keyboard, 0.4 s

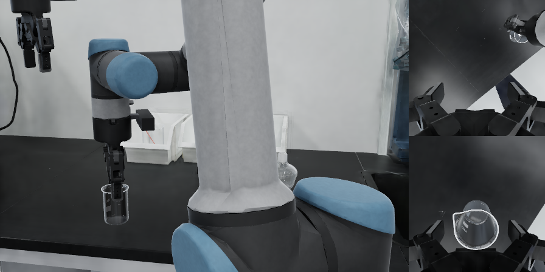R -183 340 884, 0 100 0, 26 0 -96, 85. L -343 96 946, 1 100 2, 62 1 -79, 85. Camera 411, 0 25 97, 100 0 0

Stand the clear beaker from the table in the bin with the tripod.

R> w1 x40
